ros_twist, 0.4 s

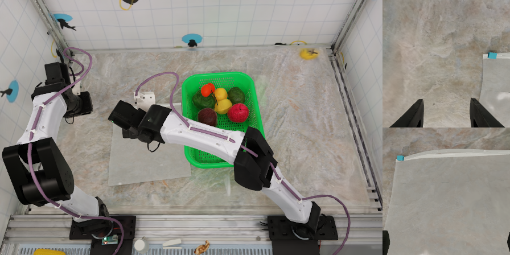R 292 169 160, 60 19 -78, 15 -98 -13, 96. L 362 394 143, 43 10 -90, 23 -97 0, 34. Camera -177 -10 947, 50 4 -87, 1 -100 -4

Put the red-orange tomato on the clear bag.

right_twist: {linear: {x: -0.001, y: 0.002, z: 0.003}, angular: {x: 0.00, y: 0.00, z: 0.00}}
right_gripper: {position: 0.096}
left_twist: {linear: {x: 0.001, y: 0.000, z: -0.001}, angular: {x: 0.00, y: 0.02, z: -0.01}}
left_gripper: {position: 0.034}
